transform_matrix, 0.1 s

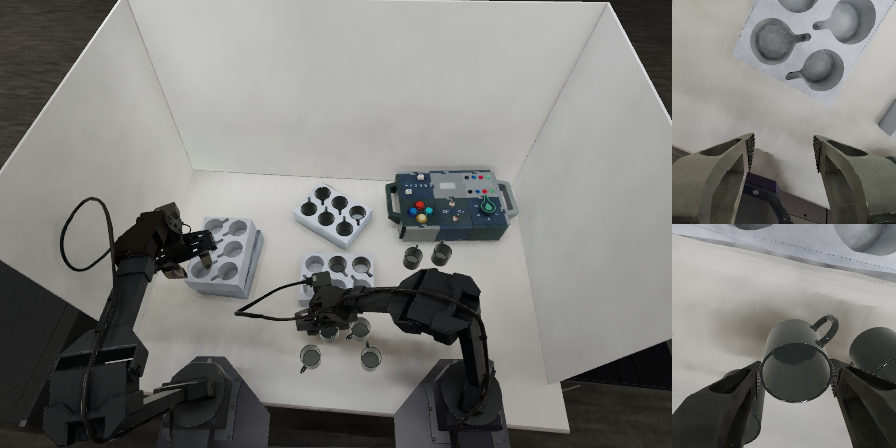R 174 16 57, 0 0 -100, 16 -99 0, 50. L 262 323 242, 1 -1 -100, 39 -92 1, 46. Camera -104 -24 1030, 53 2 -85, 0 -100 -2
right matrix: 0.987 0.158 -0.001 0.174 0.158 -0.987 -0.002 0.016 -0.001 0.001 -1.000 0.057; gripper: 0.050
left matrix: 0.920 0.392 0.011 0.262 0.392 -0.920 -0.005 0.323 0.008 0.009 -1.000 0.242; gripper: 0.046

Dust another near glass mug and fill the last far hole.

right matrix: 0.989 0.149 0.017 0.178 0.148 -0.988 0.033 0.022 0.022 -0.030 -0.999 0.106; gripper: 0.036
left matrix: 0.920 0.391 0.013 0.262 0.391 -0.920 -0.005 0.323 0.010 0.010 -1.000 0.242
